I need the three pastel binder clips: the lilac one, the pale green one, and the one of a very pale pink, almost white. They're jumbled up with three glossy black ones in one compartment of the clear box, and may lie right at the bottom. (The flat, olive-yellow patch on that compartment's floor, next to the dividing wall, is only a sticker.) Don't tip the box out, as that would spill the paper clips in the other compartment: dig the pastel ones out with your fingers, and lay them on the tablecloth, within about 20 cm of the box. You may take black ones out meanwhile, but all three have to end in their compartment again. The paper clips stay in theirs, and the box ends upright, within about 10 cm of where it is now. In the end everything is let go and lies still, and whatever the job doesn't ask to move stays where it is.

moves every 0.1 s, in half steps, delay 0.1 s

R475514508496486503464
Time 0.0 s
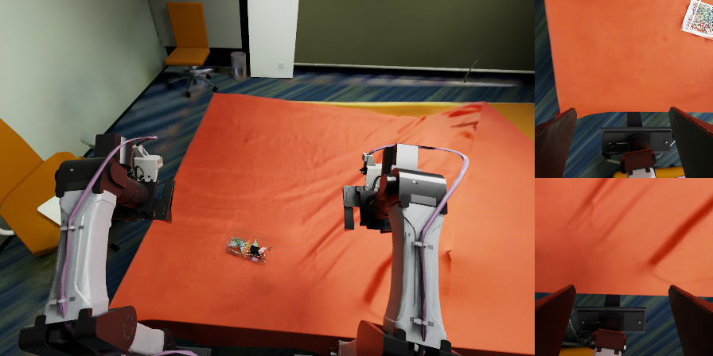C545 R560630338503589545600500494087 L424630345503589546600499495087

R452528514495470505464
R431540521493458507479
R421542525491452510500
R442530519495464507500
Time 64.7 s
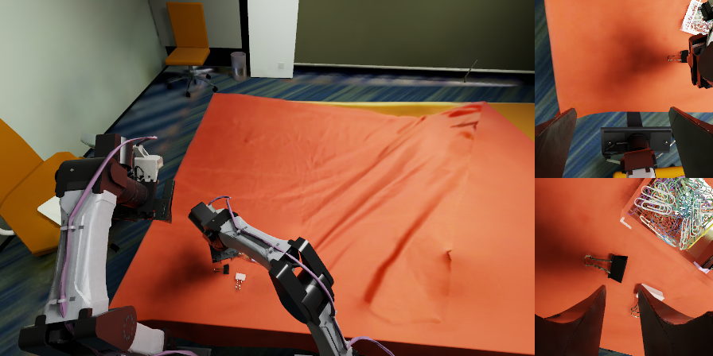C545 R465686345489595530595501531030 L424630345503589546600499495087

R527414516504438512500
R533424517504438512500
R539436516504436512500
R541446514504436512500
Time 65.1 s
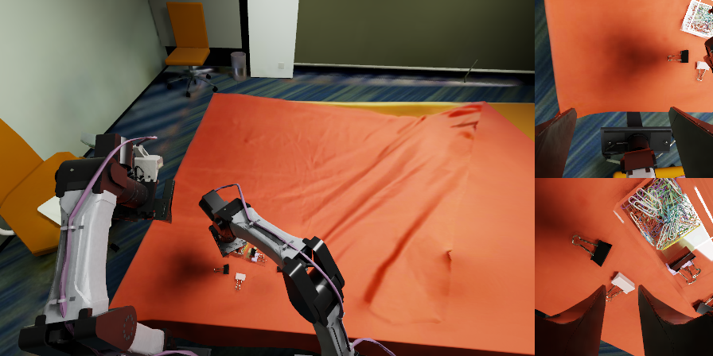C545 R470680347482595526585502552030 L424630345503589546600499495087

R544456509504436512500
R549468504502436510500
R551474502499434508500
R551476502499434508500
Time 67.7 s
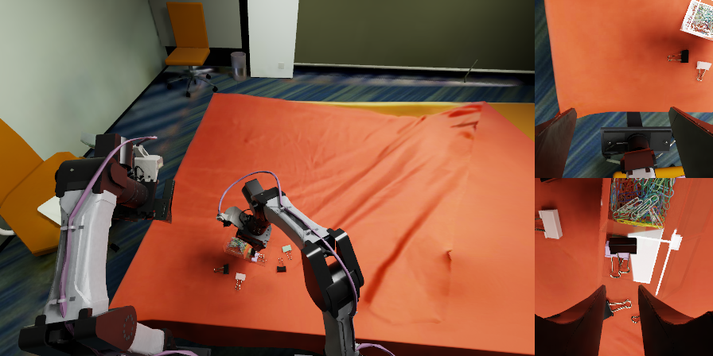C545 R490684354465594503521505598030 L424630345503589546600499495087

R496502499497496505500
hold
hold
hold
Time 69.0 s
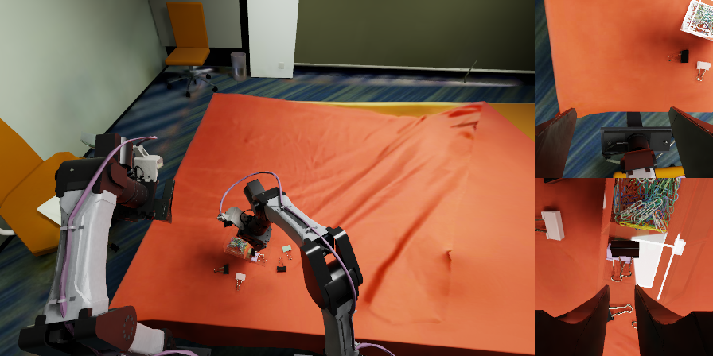C545 R490685354463593500519508598023 L424630345503589546600499495087

R505518495
R505520495
R504522497
R506522497
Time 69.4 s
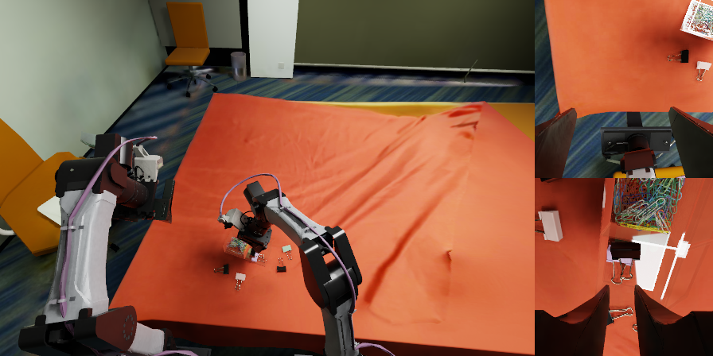C545 R490687354464593499519508598023 L424630345503589546600499495087

R506522497
R506524497
R504524497
R505524495
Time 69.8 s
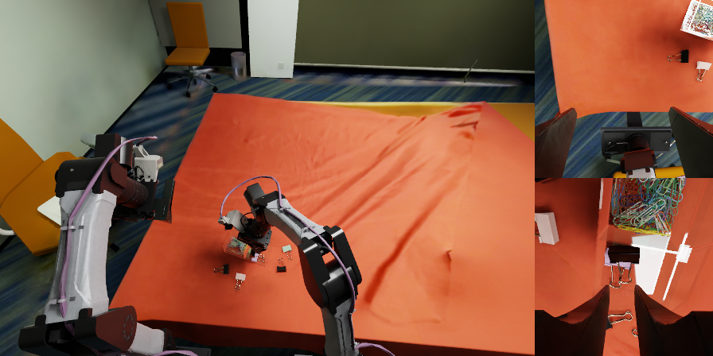C545 R490689354463593500519508598023 L424630345503589546600499495087

R506526497
R506524497
R506524497
R505524495
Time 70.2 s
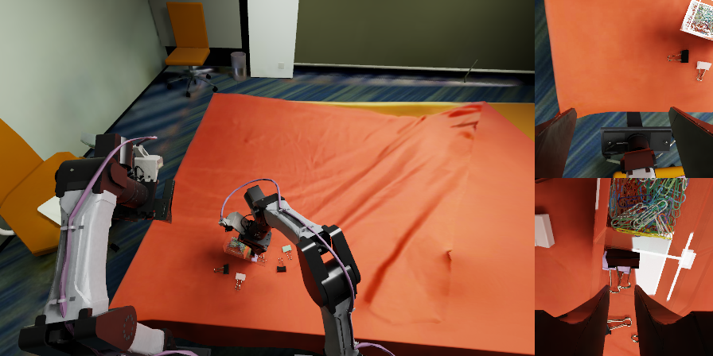C545 R490692354463593500519508598023 L424630345503589546600499495087

R505522495
R505524495
R504526497
R504524497
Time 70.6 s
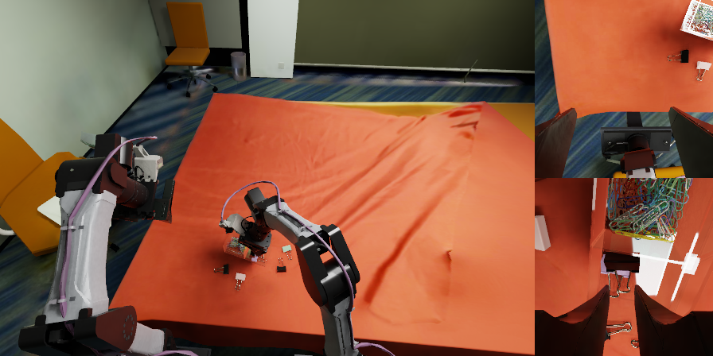C545 R490694354463593500519508598023 L424630345503589546600499495087

R505524495
R505524495
R505524495
R505518495
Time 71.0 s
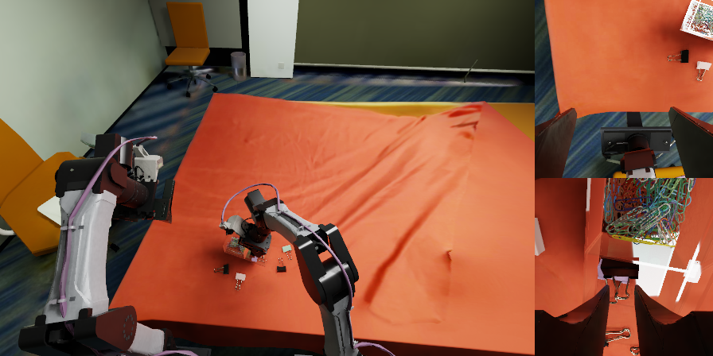C545 R490697354463593500519508598023 L424630345503589546600499495087

R505514495
R504510497
R506510497
R504508497
R504508497
R504508497
R504508497
R504508497
R506508497
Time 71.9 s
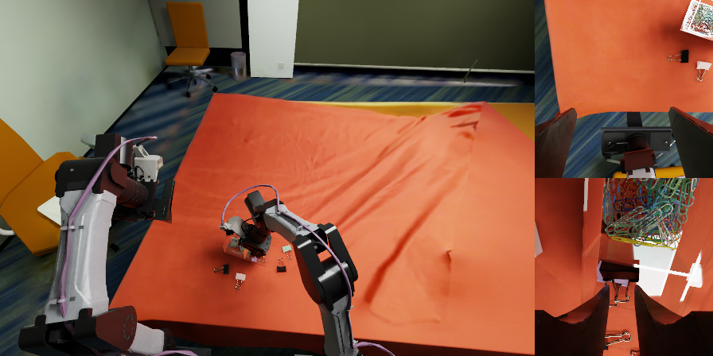C545 R490698354464593499519508598023 L424630345503589546600499495087

R504506497
R504504499
hold
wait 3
R502500500500500498477
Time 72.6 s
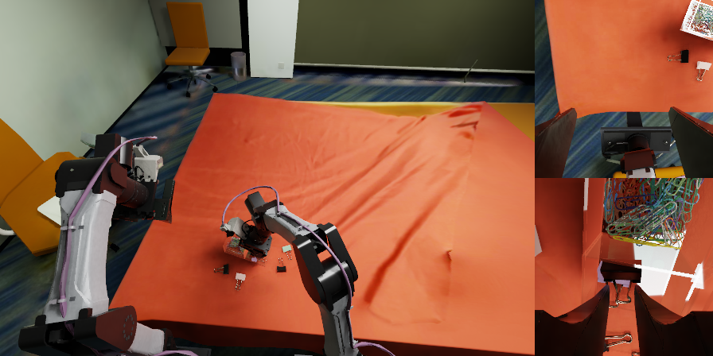C545 R490699353464593499519509598023 L424630345503589546600499495087

R500500500500500498477
R500500502500500498487
R500500502500500498487
R500500502500500498487
R497486509
R492472515
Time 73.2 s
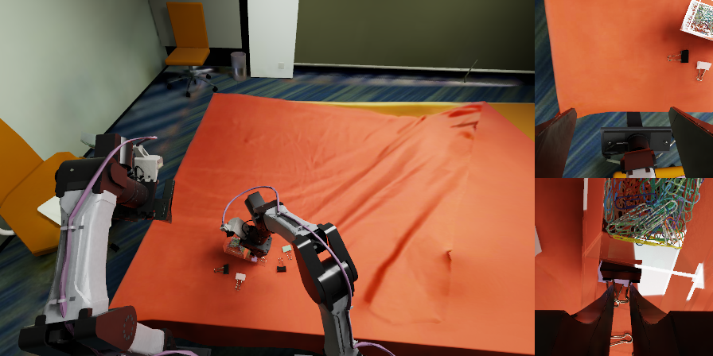C545 R490699353464593499520509598014 L424630345503589546600499495087

R491458520
R489446520507500503490
R490436516507500503490
R492428513507500503490
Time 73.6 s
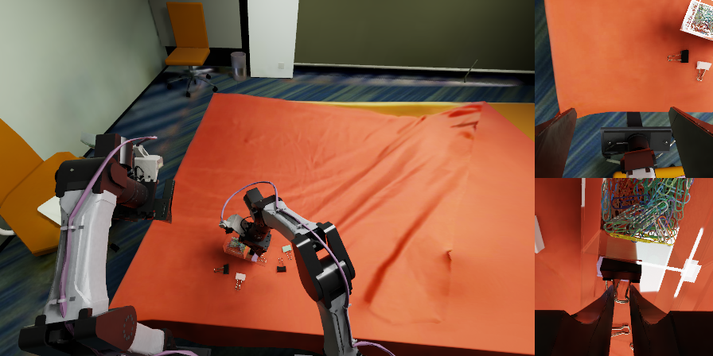C545 R490695354466594497520510597014 L424630345503589546600499495087

R490414516507500505490
R490404516509500507490
R490422516509500507490
R492444513509500507490
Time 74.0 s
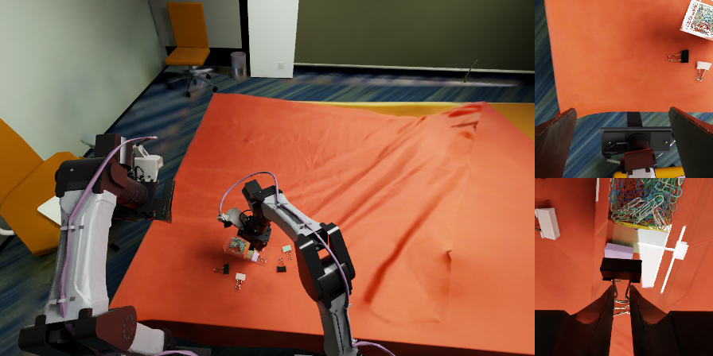C545 R490688354467594495520512597014 L424630345503589546600499495087

R493460509509500507490
R495464507509500507490
R495464507507500505490
R497464505507500505490
R495464507507500505490
R495464507509500505490
R495464507509500507490
R495466507507500505490
R497466505507500505490
R495464507507500505490
R495466507507500505490
R495466507509500507490
R495466507509500507490
R497466505507500505490
R497466505507500505490
R497466505507500505490
R497466505507500505490
R497466505507500505490
R495466505507500505490
R495466505507500505490
R495466507507500507490
R495466507509500507490
R495466507507500505490
R500466474506500499490
R504466447507502495490
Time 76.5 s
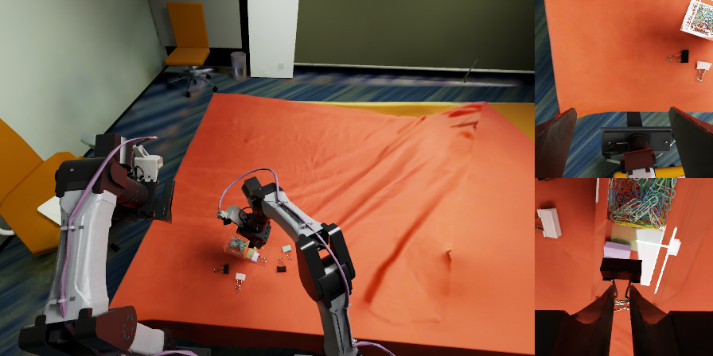C545 R490685355467594496520511597014 L424630345503589546600499495087

R507468444505504493490
R501472433505504491490
R504480424504506487490
R508486414504508485490
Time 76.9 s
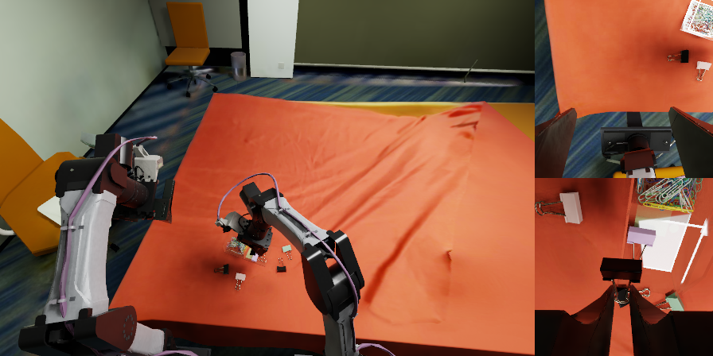C545 R492683346473596496522510597014 L424630345503589546600499495087

R506502424504508485490
R507520432505510483490
R507530444503510483490
R506536465502508489490
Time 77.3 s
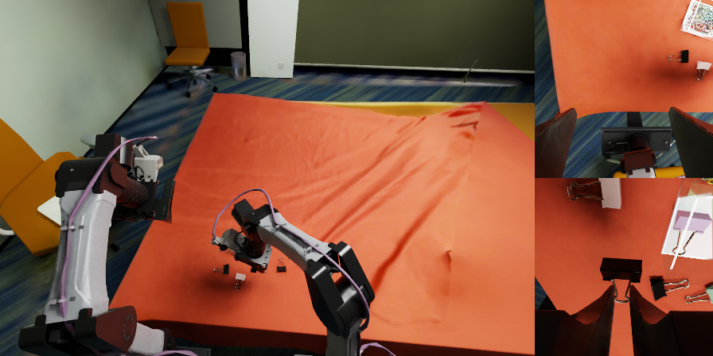C545 R494687333482598496525509597014 L424630345503589546600499495087

R502532488506506497490
R501530496506504499490
R501526494
R499522494
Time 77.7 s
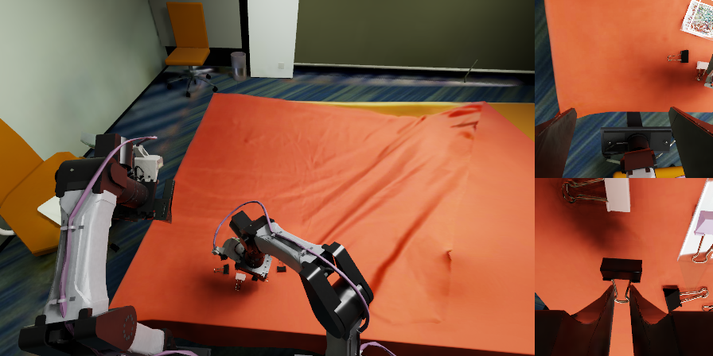C545 R494693331485599497527507596014 L424630345503589546600499495087

R499522492
R499522492
R498522490
R497524492
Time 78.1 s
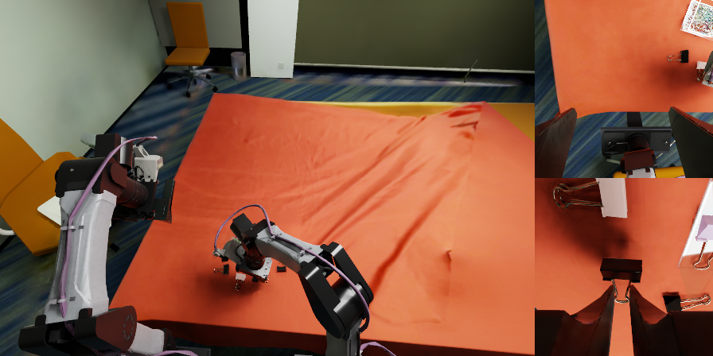C545 R494696331485599499528505596014 L424630345503589546600499495087

R498522490
R498522490
R498520490
R498516490498500498514
